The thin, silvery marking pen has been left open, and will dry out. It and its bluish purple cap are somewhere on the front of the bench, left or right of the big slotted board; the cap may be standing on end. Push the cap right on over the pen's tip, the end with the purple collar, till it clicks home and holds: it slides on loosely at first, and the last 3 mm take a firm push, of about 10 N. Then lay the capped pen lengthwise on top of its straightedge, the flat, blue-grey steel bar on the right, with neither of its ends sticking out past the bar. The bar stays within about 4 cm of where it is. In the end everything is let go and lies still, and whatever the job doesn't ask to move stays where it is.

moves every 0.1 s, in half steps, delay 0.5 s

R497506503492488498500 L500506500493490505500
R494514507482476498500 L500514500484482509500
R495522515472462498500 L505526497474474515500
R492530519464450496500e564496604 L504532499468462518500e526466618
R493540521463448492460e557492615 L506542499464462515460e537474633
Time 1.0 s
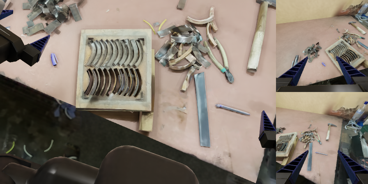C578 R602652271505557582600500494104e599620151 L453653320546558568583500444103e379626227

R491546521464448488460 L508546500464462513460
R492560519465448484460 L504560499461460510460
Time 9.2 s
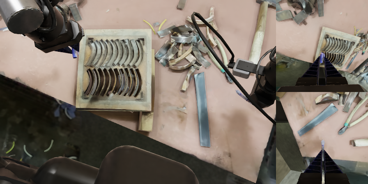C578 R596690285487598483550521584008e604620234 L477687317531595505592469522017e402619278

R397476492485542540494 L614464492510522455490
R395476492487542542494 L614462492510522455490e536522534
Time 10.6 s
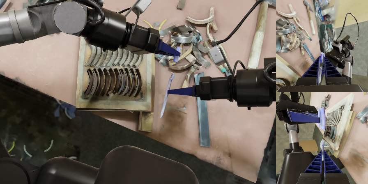C578 R535673286413548510549586515008e614627221 L543664309595531489527407474017e417636293

hold
R504502501502494498494 L500500500
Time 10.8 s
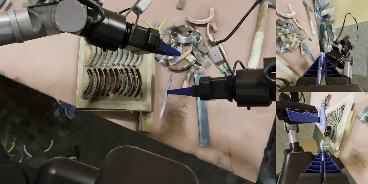C578 R535673286413547510548586515008e614627221 L543664309595531489527407474017e417634293

R506502501503488497494 L498502498
R507500508503492497494 L497502493
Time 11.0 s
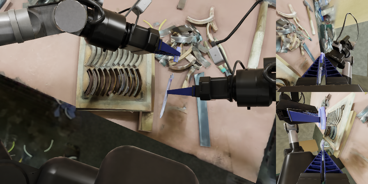C578 R535673286413547510548586515008e614627221 L543664309595531490528407475017e417634293

R503496513 L498504491
R502496509 L499504496
R501496506 L497504495e500488498
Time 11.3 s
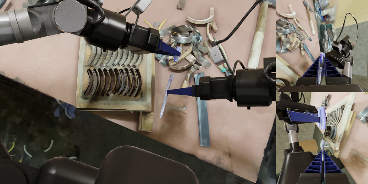C578 R535673286413547510548586515008e614627221 L543664309595531490527407475017e417634293

R502496509 L495504493e498488498
R502496509 L498506491
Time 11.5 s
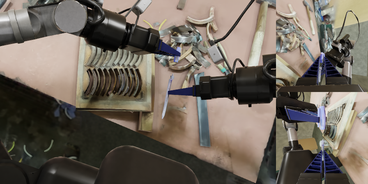C578 R536673286413548506549585518008e613628223 L543664309595531490527407474017e416634293

R504496511 L498504489
R501496513 L496504489
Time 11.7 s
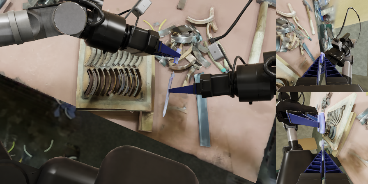C578 R536673287413549506549585519008e613628224 L543664308595531490527407474017e416634292

R501496513 L496504489
R504496511 L499506487
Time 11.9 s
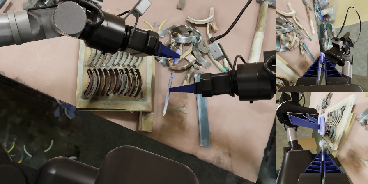C578 R536673288413549506549585519008e612628225 L542665307595530490527407475017e416633292

R504496511 L498504489
R503496513 L497506487
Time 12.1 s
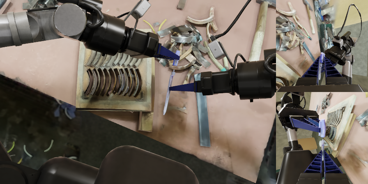C578 R536673288413549506549585519008e612628225 L542665307595531490527407475017e416633292

R502498509 L497504493
R502498509 L498504491
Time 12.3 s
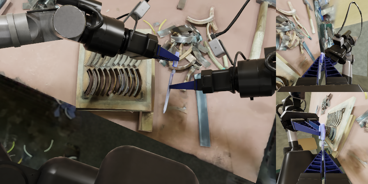C578 R536672290413549506549585519008e611628227 L542665305595531490527407474017e415632292

R504498511 L497506487
R505496513 L497506485
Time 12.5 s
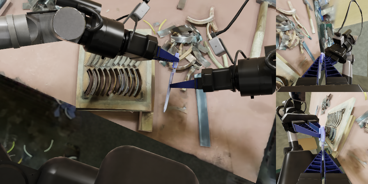C578 R537672290413549506549585519008e611628227 L542665305595530490527407474017e415632291

R505496515 L498508483
R506496518 L498508481
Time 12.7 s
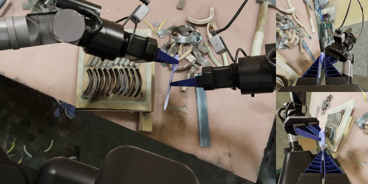C578 R537672291413549505549585519008e611628228 L542666304595530490527407475017e414632291

R506496518 L496508479
R506494520 L497510477500506502490
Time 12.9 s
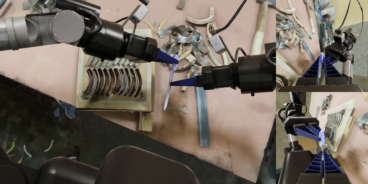C578 R537672291413549505549585519008e610628229 L542666304595530491527407475017e414632291

R508494522502506500494 L498510473499506504490
R509494524502508500494 L498510471497506503490
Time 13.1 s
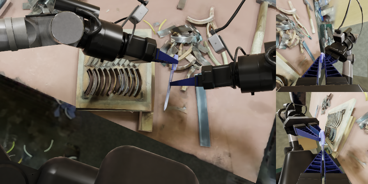C578 R537672291413549504548585519008e610628229 L541665304595530492527407475017e414632291

R511492527502508500494 L499512467498508502490
R500500500500500500494 L500500500500500500490
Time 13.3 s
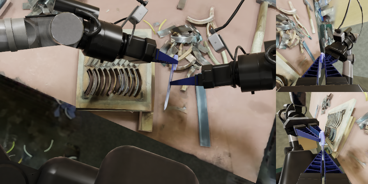C578 R537671292413549503548585519008e610628230 L541666304595530492527407474017e413632291

hold
L501502496
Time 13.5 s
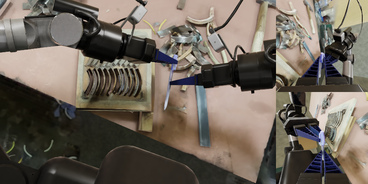C578 R536671292413549503548585519008e609628231 L541666304595530493527407474017e413632290

L499502496
R500500500 L500502498
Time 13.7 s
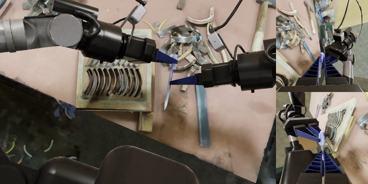C578 R536671292413548502548586519008e609629231 L541666304595530494528407474017e413632290

R500502498 L502500502
L500500500
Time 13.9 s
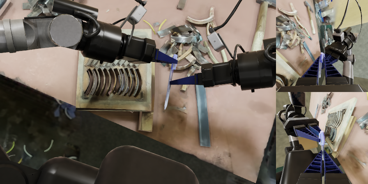C578 R536671292412548502548586519008e609629231 L541666304595530494528407474017e413632290

hold
hold
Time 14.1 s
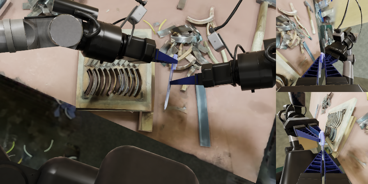C578 R536671292412548502548586519008e609629231 L541665304595530494528407474017e413632290

hold
L500500500500500500520
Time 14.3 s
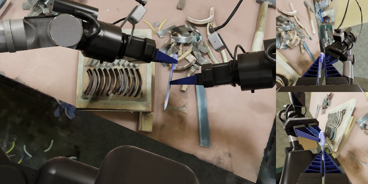C578 R536671292413548503548586519008e609629231 L541666304595530493528407474017e413632290

L500500500500500500520
L500500500500500500515
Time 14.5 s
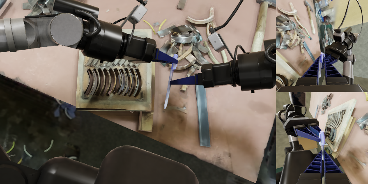C578 R536671292413548503548586519008e609628231 L541666304595530493528407474017e413632290

hold
hold
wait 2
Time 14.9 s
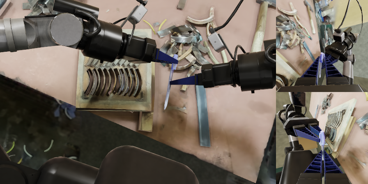C578 R537671292413548503548586519008e609628230 L541666304595530493528407474027e413632290

hold
hold
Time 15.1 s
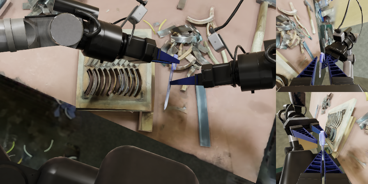C578 R536671292413548503548586519008e609629230 L541666304595530493528407474035e413632290

R525504497498500498494 L479494504
R550508495497500495494 L456486505
R573524493492502470494 L426472511
R581540487487502446494 L407464513
R568534486486500440494 L409462521
R561536484486500440494 L420464522
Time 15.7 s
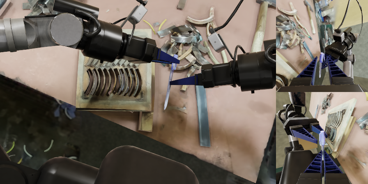C578 R537672291413549502548586519008e610629230 L540665304595531493528407474035e412631290

R555536483486500440494 L439470519
R555538481484500439494 L456478515
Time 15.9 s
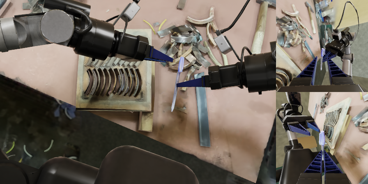C578 R544674290416554501553583517008e610628230 L534663305595531493528407474035e408631287

R553542481484498439494 L478490508
R553546481485498437494 L495496505
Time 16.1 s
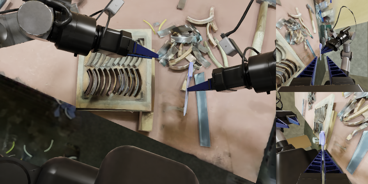C578 R552678288429570498570571512008e608623230 L524660306595531492528407474035e402629282

R538566486488498450494 Le502488498
R524584491491498465494 Le502488498
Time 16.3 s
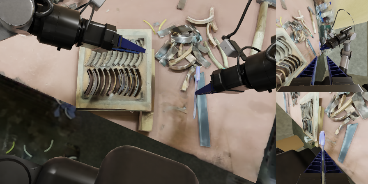C578 R559683287446584494584554508008e606619232 L517656308595531492528407474035e398627277

R512574492494500480494
R501556494496500491494
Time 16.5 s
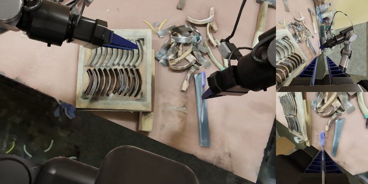C578 R565687285467594489594534505008e602616235 L513654309595531493528407474035e396626275

R500528500
R500508500
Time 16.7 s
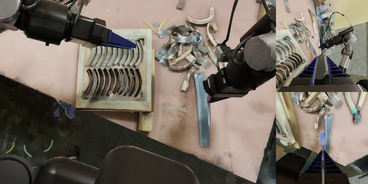C578 R571693283488598484599513504008e598615238 L513654309595530493528407474035e396625275

R500500502
hold
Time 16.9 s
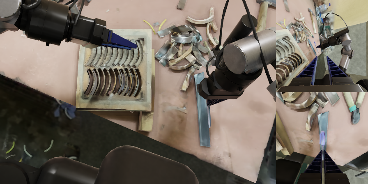C578 R573701282498598482600503504008e596616242 L513654309595531493528407474035e397624275

hold
R500510502
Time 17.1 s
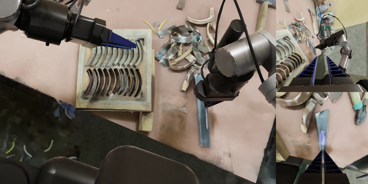C578 R573706282501598481600500504008e595617243 L513654309595531493528407474035e397624275

R500522502
R500526498
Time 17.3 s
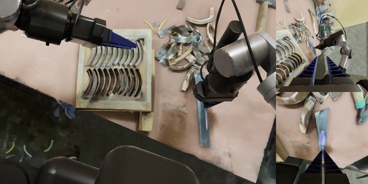C578 R573707282501598480600500504008e595618244 L513654309595531493528407474035e397624275

R500522498
R498514498
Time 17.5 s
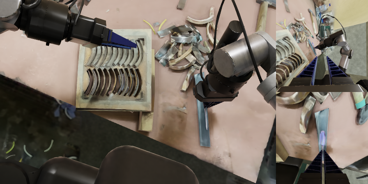C578 R573707282501598480600500504008e595618244 L513654309595530493528407474035e397624275

R498510500
R500506500
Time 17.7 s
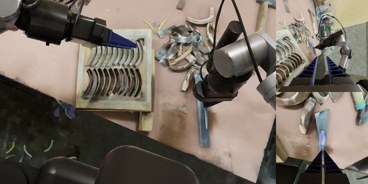C578 R573707282501598481600500504008e595618244 L513654309595530493528407474035e397624275

R500504500
hold
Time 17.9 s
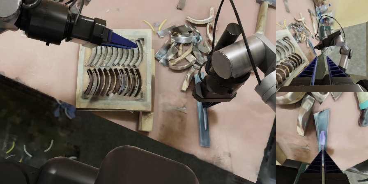C578 R573710282501598481600500504008e595619244 L513654309595530493528407474035e397624275

hold
R500502500500500500521
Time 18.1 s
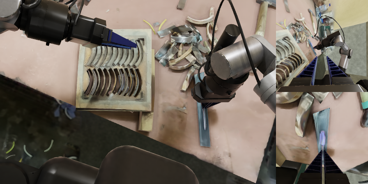C578 R573712282501598481600500504008e595620244 L513654309595530493528407474035e397624275

R500502500500500500521
R500502500500500500514
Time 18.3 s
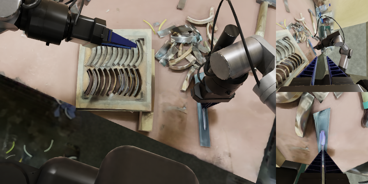C578 R573712282501598481600500504008e595620245 L513654309595530493528407474035e397624275

hold
hold
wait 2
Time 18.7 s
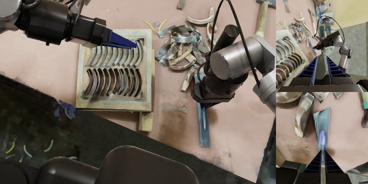C578 R573712282501598481600500504012e595620245 L513654309595530493528407474035e397624275

hold
hold
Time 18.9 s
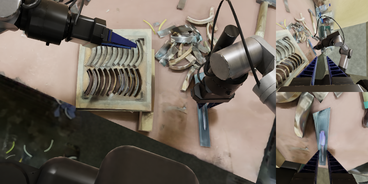C578 R573712282501598481600500504027e595620245 L513654309595530493528407474035e397624275

R499480504
R500460508
R499428516
R500408520
R497416522
R498434518
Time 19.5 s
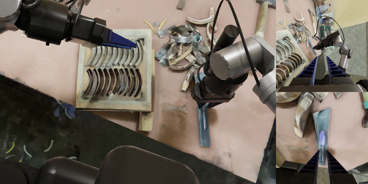C578 R573712282501598480600500504027e595620245 L513654309595530493528407474035e397624275

R498464508
R499486504
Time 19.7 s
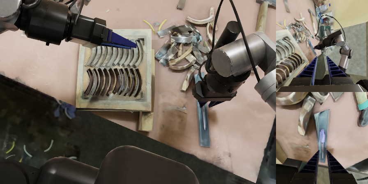C578 R573709282501598480600500504027e595619245 L513654309595530493528407474035e397624275

hold
hold
